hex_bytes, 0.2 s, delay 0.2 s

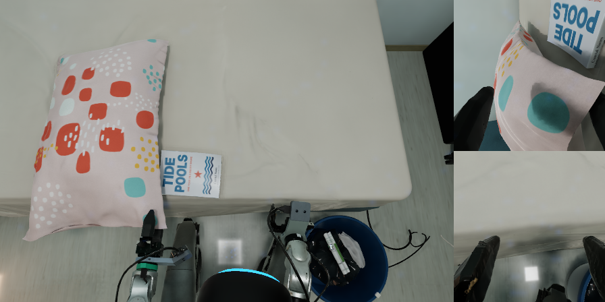R 176 856 86, 3 64 77, 99 7 -10, 77. L -198 791 51, 3 22 97, 1 97 -22, 78. Camera 915, 0 96 30, 100 0 0

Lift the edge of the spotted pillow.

8007FC80780C7FC7F3015800800800800800800000
